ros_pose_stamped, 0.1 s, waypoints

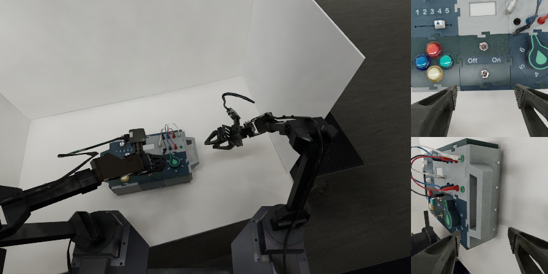R 325 -89 125, -1 81 -58, 14 -58 -81, 54. L 204 155 193, 40 10 -91, 11 -99 -6, 67. Camera -161 -38 957, 53 -2 -85, -4 -100 0
right_pose: {position: {x: 0.3250, y: -0.0886, z: 0.1250}, orientation: {x: -0.887, y: -0.065, z: -0.029, w: 0.456}}
right_gripper: {position: 0.0536}
left_pose: {position: {x: 0.2038, y: 0.1551, z: 0.1933}, orientation: {x: -0.976, y: -0.049, z: -0.208, w: 0.039}}
left_gripper: {position: 0.0672}

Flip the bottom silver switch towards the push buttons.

right_pose: {position: {x: 0.3145, y: -0.0913, z: 0.1095}, orientation: {x: -0.891, y: -0.055, z: -0.007, w: 0.451}}
right_gripper: {position: 0.0545}
left_pose: {position: {x: 0.2022, y: 0.1548, z: 0.1918}, orientation: {x: -0.976, y: -0.050, z: -0.207, w: 0.040}}
left_gripper: {position: 0.0679}
